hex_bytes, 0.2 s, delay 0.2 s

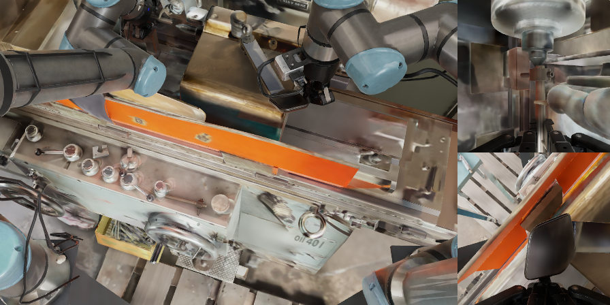R 176 809 519, 0 100 0, -40 0 92, 0. L -179 874 799, 17 84 52, 26 -55 80, 12. Camera 1315, 1 90 43, 100 -1 0

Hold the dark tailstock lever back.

7FB7FF801800800800FFD7FC7E078E800800800FF7
